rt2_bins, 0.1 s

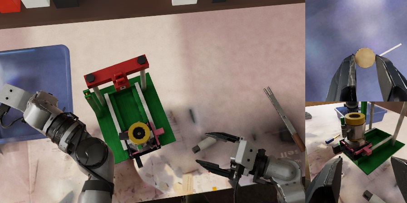R 204 -106 129, 41 89 -21, 91 -42 0, 58. L 365 316 20, 24 42 -88, 89 -45 2, 23. Camera 107 22 899, 27 -3 -96, -9 -100 0

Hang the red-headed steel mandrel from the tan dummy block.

0 127 125 125 123 128 131 65 128 128 132 128 128 128 255
